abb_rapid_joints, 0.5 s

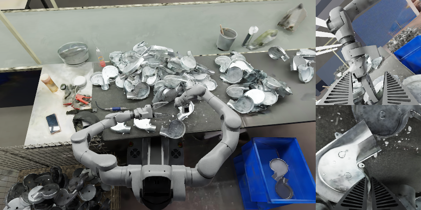R joints 3 -48 -95 -85 -40 55 46, 586 -157 89, 23 16 -96, -20 97 11, 8. L joints 30 59 89 -95 -22 -41 -10, 495 -71 217, 24 -97 -4, -76 -16 -63, 79. Camera -107 13 1402, 47 -1 -88, 2 -100 2
T_ROB_R: MoveAbsJ [3.4,-47.9,-95.3,-84.8,-40.1,55.2,46.4], vmax, fine, tool0;
T_ROB_R: g_MoveTo 8.3;
T_ROB_L: MoveAbsJ [30.3,58.7,88.5,-94.6,-22.2,-40.9,-9.9], vmax, fine, tool0;
T_ROB_L: g_MoveTo 79.2;

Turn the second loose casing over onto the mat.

T_ROB_R: MoveAbsJ [-8.6,-67.6,-81.4,-88.2,-50.1,55.5,7.1], vmax, fine, tool0;
T_ROB_R: g_MoveTo 0.0;
T_ROB_L: MoveAbsJ [32.4,60.6,89.1,-94.7,-19.8,-43.1,-8.1], vmax, fine, tool0;
T_ROB_L: g_MoveTo 80.1;
